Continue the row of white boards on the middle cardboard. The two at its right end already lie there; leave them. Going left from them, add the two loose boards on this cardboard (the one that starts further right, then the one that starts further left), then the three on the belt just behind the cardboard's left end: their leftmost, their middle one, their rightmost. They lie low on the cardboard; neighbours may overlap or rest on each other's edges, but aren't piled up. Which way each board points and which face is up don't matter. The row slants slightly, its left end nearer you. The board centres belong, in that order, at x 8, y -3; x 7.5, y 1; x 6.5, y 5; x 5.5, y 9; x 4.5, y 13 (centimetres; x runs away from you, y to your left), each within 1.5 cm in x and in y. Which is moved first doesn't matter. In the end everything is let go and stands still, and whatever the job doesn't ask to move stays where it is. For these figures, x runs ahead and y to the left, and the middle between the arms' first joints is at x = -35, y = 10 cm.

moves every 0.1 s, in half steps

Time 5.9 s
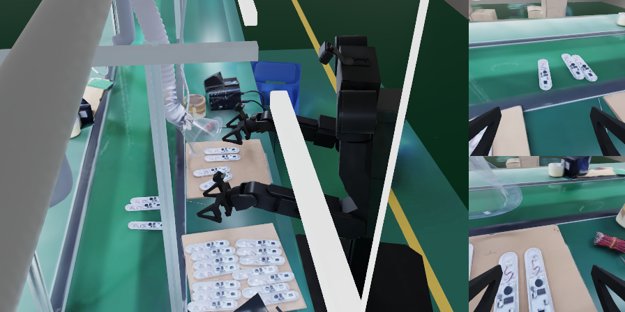C534 R489786707408538513514499599099e610781700 L472784593407536513513499599100e590781565

R508510473501492492478
R516518441500480482478
R522520422501474480462
R525516418502474482475
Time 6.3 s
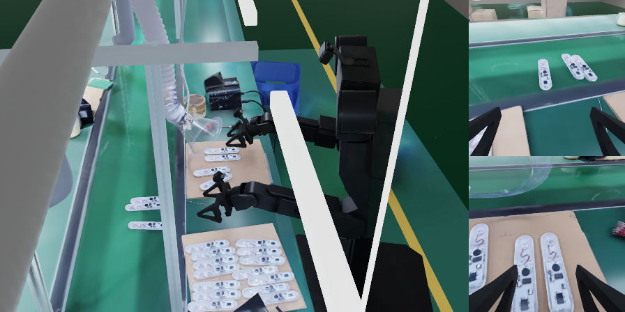C534 R492791698414550504504499600057e610781700 L472784593407536513513499599100e590781565

R518508443502482488487
R518508443502480488493
R521514433502476482493
R516508439500480488500
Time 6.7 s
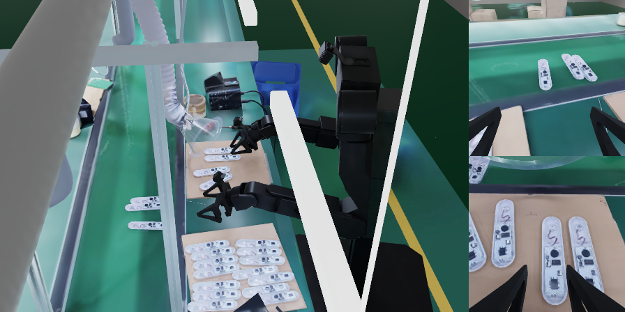C534 R496795687421561495492498600043e610781700 L472784593407536513513499599100e590781565

R513502446501482490500
R515504447501482490500
R511500446499482492500
R509498460499488494500
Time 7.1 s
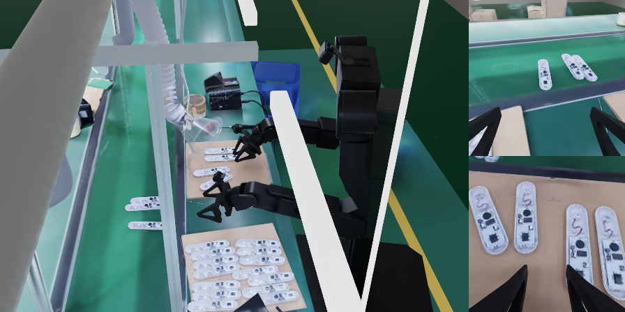C534 R500799680428568489483498599043e610781700 L472784593407536513513499599100e590781565

R505496463497490496500
R505496465497490496500
R503494465498490498500
R502492467498490498500
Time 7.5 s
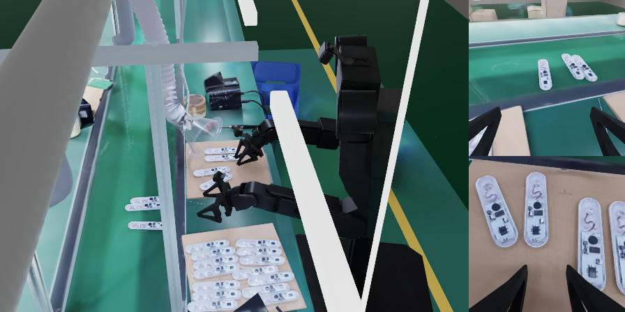C534 R501800677432572487479498598043e609781701 L472784593407536513513499599100e590781565

R500492468498490498500
R490492473496492503500
R485496480496496503500
R485500482
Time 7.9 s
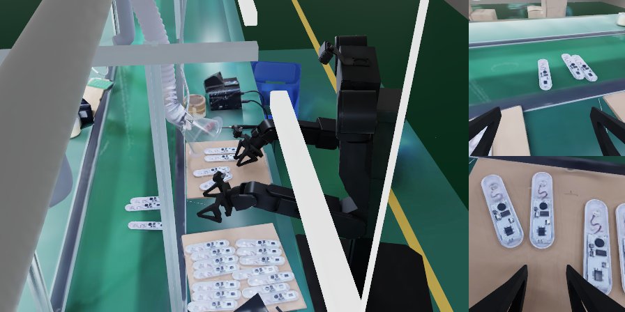C534 R501800675433572485477498597043e608781701 L472784593407536513513499599100e590781565

R491500481
R495496480
R495494480
R495494480
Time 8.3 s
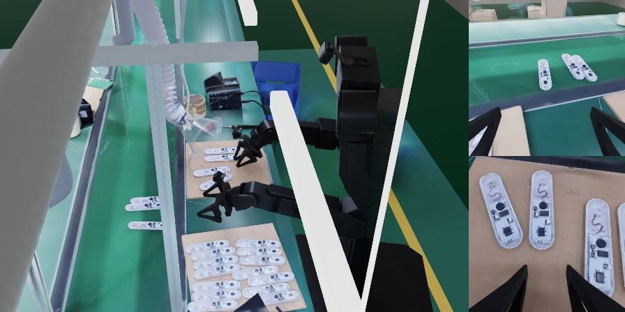C534 R500801675433573485477499597043e608782700 L472784593407536513513499599100e590781565

R495494480496496503500
R496494486
R497498494
R499498494
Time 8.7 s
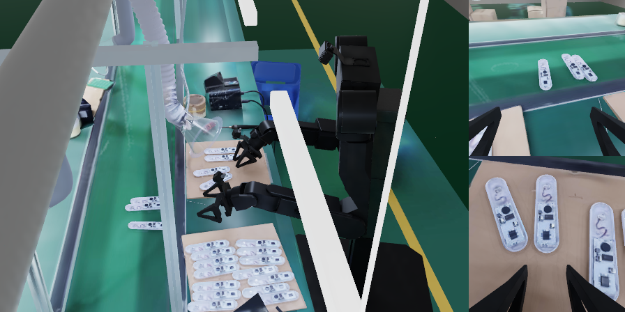C534 R500800673432572484476499597043e607782700 L472784593407536513513499599100e590781565

R499500496
hold
hold
hold
R492508497
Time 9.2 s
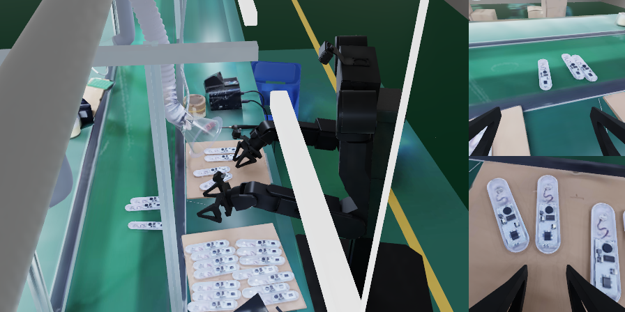C534 R500800673432572483476500597043e607782700 L472784593407536513513499599100e590781565

R485516496
R483522496
R484522498
R488518498
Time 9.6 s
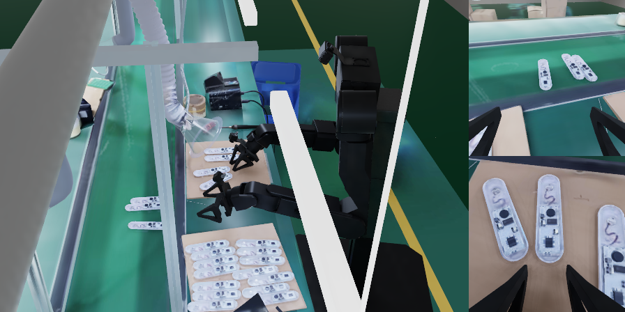C534 R497804672432571482476501597043e605782699 L472784593407536513513499599100e590781565

R492512499504500499500
R494506499
R496502499
R486500498
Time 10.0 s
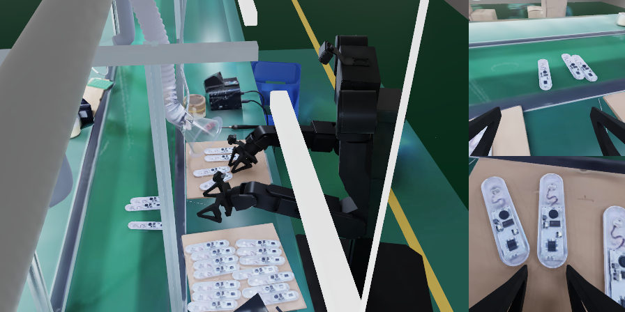C534 R495805671432572482475500597043e603782699 L472784593407536513513499599100e590781565

R476500499
R469500498
R471500498
R475504497
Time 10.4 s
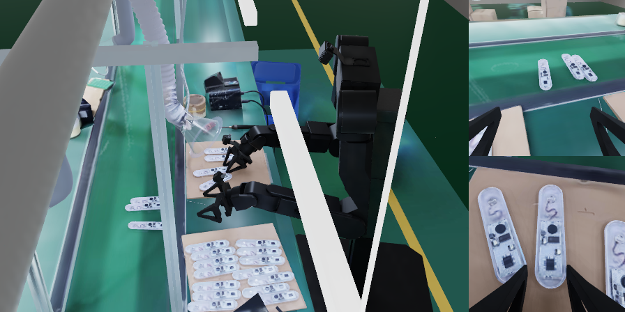C534 R490804670432571482475500597043e598782698 L472784593407536513513499599100e590781565

R475504497
R473502498
R471502498
R482504500
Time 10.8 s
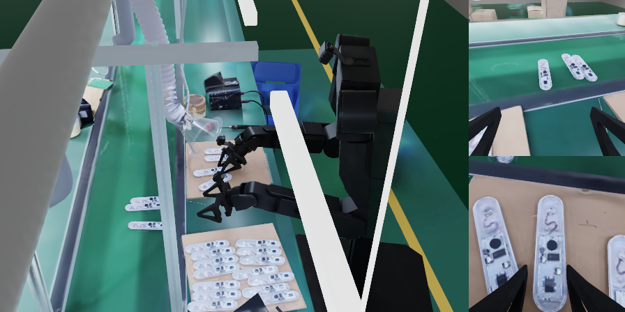C534 R485804669432571482475500597043e593782697 L472784593407536513513499599100e590781565

R494508503e491498511
R503510504502500500477e500498514
R503508506502498500477
R502506514504500497487
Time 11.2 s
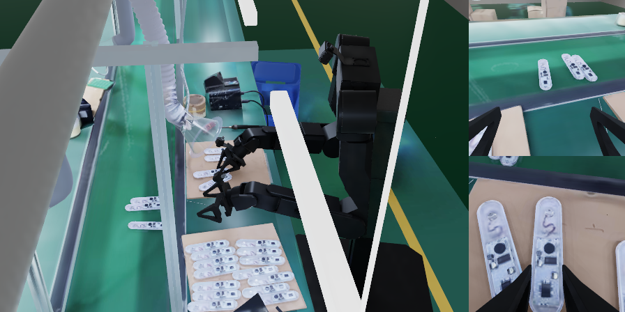C534 R484805667432571481475501597033e592782697 L472784593407536513513499599100e590781565

R502506518504502497488
R515492518504502499488
R527482519504500499488
R531470520
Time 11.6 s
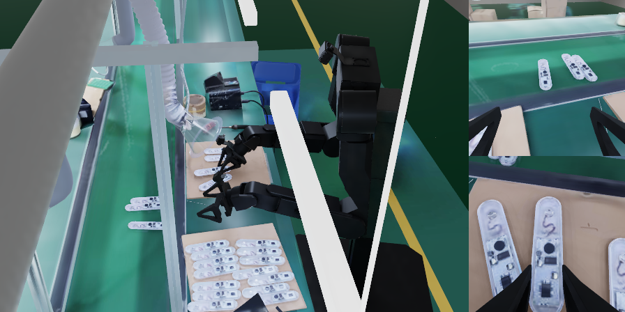C534 R486802668433572482474500597033e593782698 L472784593407536513513499599100e590781565

R534470515
R534478524500508502490
R531484532500512502490
R535492546502516500490
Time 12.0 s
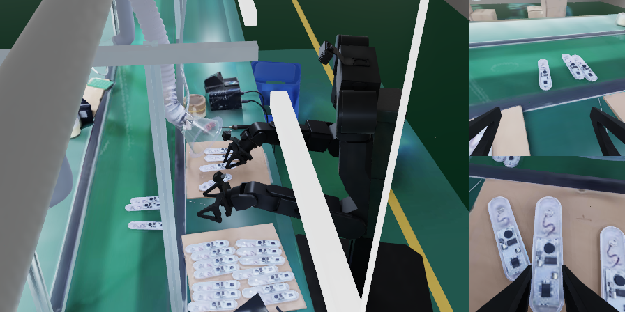C534 R491799669432571483477501597033e598782698 L472784593407536513513499599100e590781565

R534492554502518502490
R531492552504518501490
R523494537504512499490
R518494532502510502490
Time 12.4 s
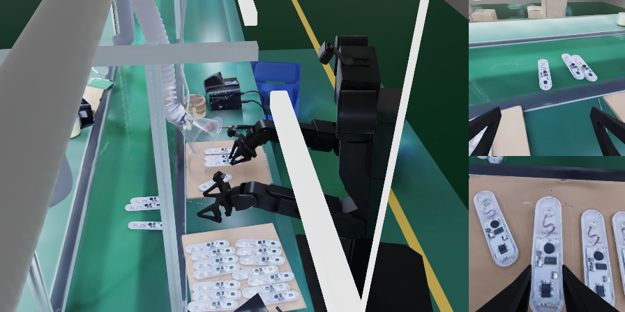C534 R495798675431571489485501599033e603782697 L472784593407536513513499599100e590781565

R517494534502510502490
R521500535502510500490
R518498532504510499490
R516498530504510499490
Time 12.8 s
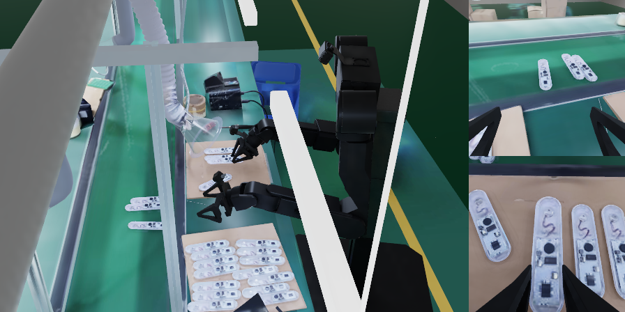C534 R497798678430571492490501599033e606782697 L472784593407536513513499599100e590781565

R513504524502506502490
R511510519
R510516517
R509512519
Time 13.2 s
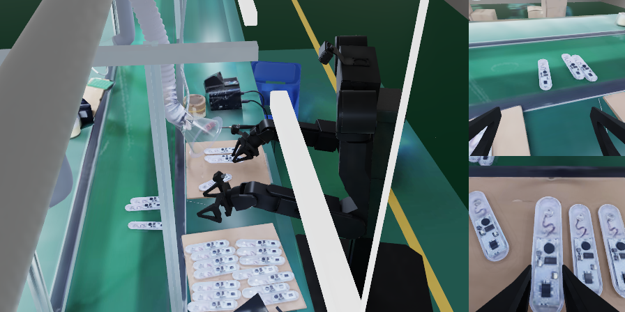C534 R498798678429570493491501600033e607782697 L472784593407536513513499599100e590781565

R509512519503504495490
R511510519
R508508517
R508508517
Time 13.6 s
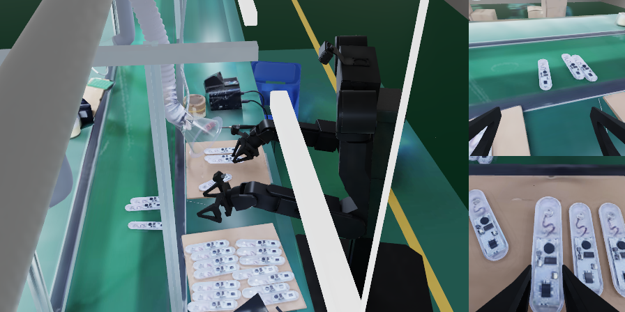C534 R498799678429570493491500600033e607782697 L472784593407536513513499599100e590781565

R508506517
R506506515
R503502510
R501500506
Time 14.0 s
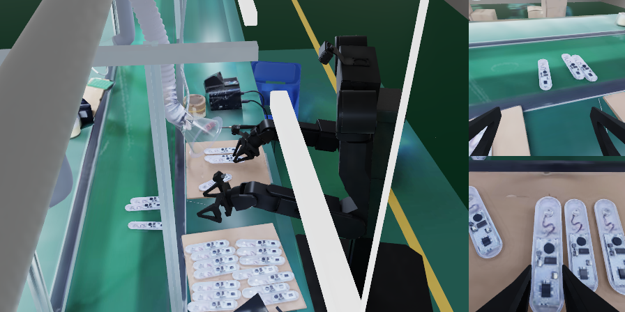C534 R499800680430571495492500600033e608782697 L472784593407536513513499599100e590781565

hold
hold
R496508503500498500490
R488516502
R488524502
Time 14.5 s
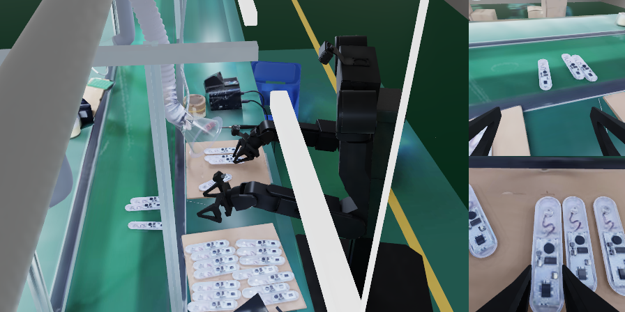C534 R499802681430571495492499600033e608782698 L472784593407536513513499599100e590781565

R488524498498498500490
R492516497
R496512499
R496506499498498500514
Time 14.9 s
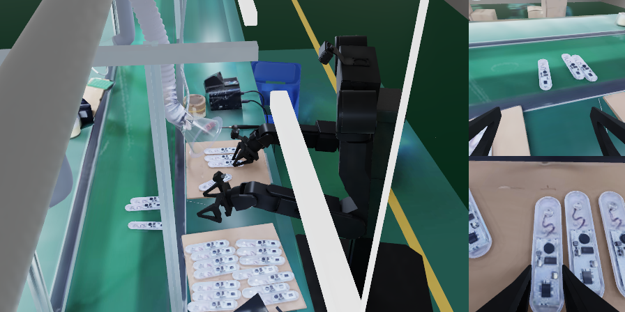C534 R498805681430571495491499600033e608782698 L472784593407536513513499599100e590781565

R496506499498498498507
R496504499
R495500497
R499476494
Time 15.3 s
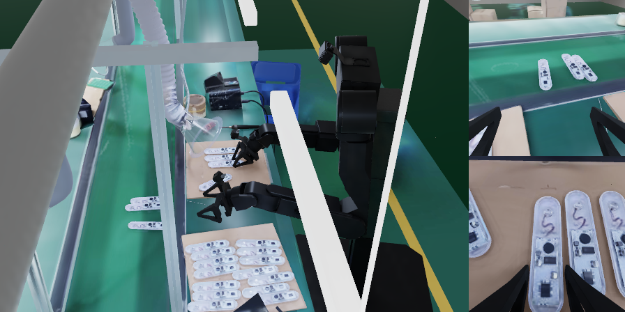C534 R498805681431572494491499600039e608782698 L472784593407536513513499599100e590781565

R503454494
R503454461499488504510
R501462431497476508510
R502478423497472505507
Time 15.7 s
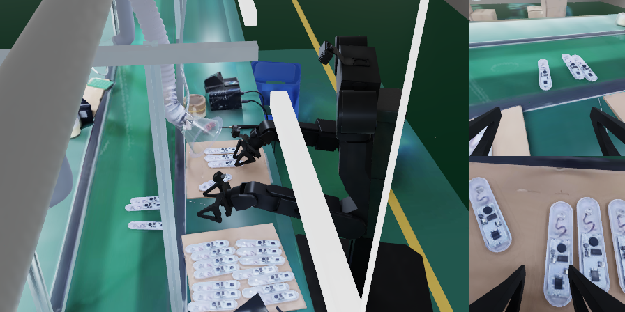C534 R500801675432573488483500598048e607782699 L472784593407536513513499599100e590781565

R497482418498468502512
R489480421499464504511
R486480439499474506507
R474490459500474502500
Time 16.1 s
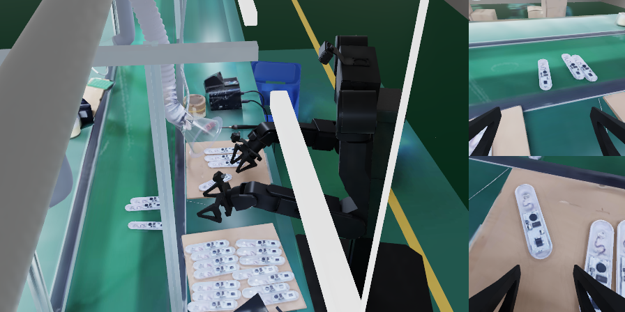C534 R499798663435571474463501593059e602782701 L472784593407536513513499599100e590781565

R469498462500468500500
R465496477502474502500
R471498482500480502500
R477504479500480500500
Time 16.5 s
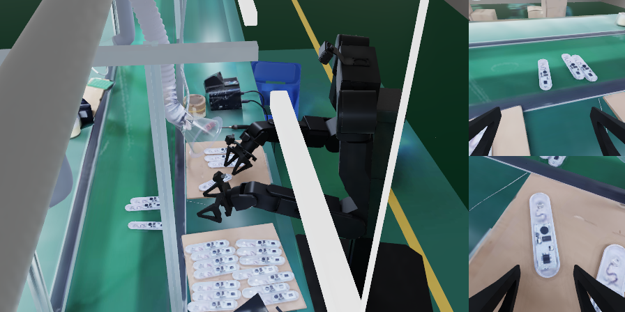C534 R494798659440571464449500586059e594780706 L472784593407536513513499599100e590781565

R475502483500482500500
R476496487500486502500
R484498488500488500500
R492504487500492500500
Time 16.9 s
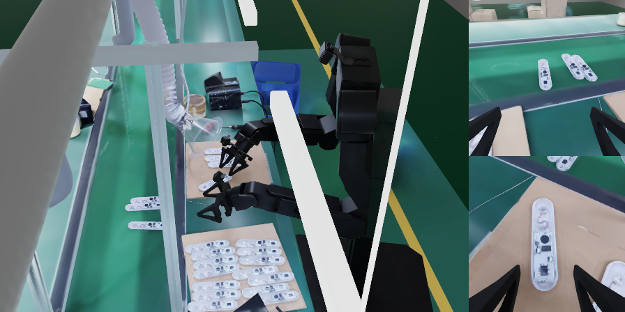C534 R490799659443571459443501582059e588779708 L472784593407536513513499599100e590781565

R495510491
R500514488
R501514490
R503508490
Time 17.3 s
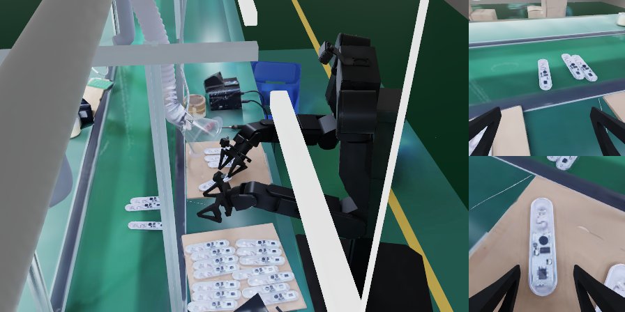C534 R489800658443571459443501582059e588779708 L472784593407536513513499599100e590781565

R503504490
R503500490
R501500490
R501500490
R503500490
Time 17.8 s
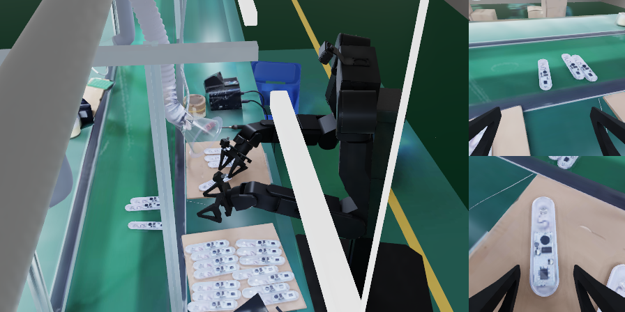C534 R490801658443571459442501581059e588779708 L472784593407536513513499599100e590781565

R501500494
hold
hold
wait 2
R496504499 L478508517501496490500
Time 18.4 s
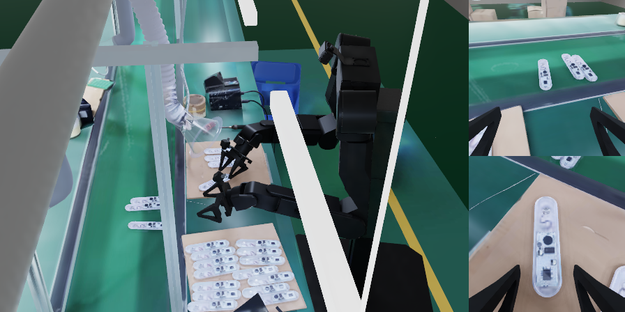C534 R490801657443571458441500581059e588779709 L472785592408538512512499599100e589782567

R494512497500498500500 L458514534500492482500
R495514495 L437510557502494482500
R495514497 L436514563502496482500
R495510497500498498500 L446524550499494480500
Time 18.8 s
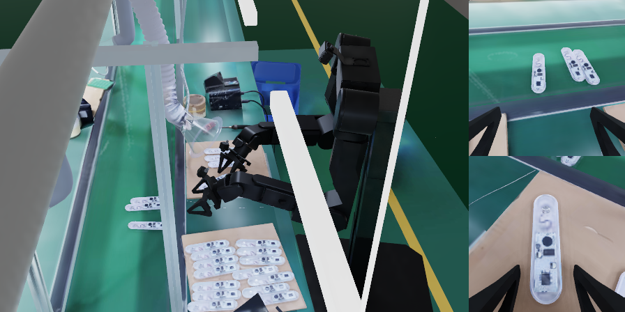C534 R489804657444571458440500580059e587779709 L462787600413550507507498600100e576782575

R497508496 L448528549501492478495
R497506496 L445526554501492478495
R501506496 L445522556501496480500e415482530
R502506498 L445522554499496478500e412476522
